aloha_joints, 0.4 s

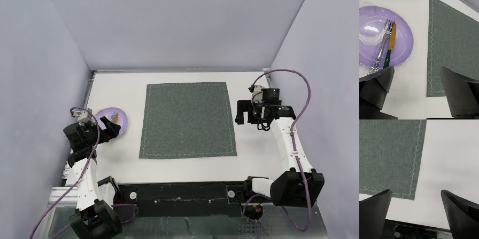R joints -4 71 65 -49 -11 -7, 299 -299 187, 57 15 -81, 12 -99 -10, 91. L joints 27 47 28 -15 34 -11, 265 329 150, 87 -19 -45, 5 -89 46, 92. Camera -161 15 957, 51 -1 -86, -1 -100 0
[0.470, 0.812, 0.497, -0.268, 0.599, -0.191, 1.00, -0.070, 1.246, 1.132, -0.847, -0.186, -0.128, 0.99]

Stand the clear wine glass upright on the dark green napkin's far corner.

[0.394, 0.958, 0.502, 0.008, 0.218, -0.074, 1.00, -0.124, 1.388, 1.209, -0.853, -0.110, -0.165, 0.99]
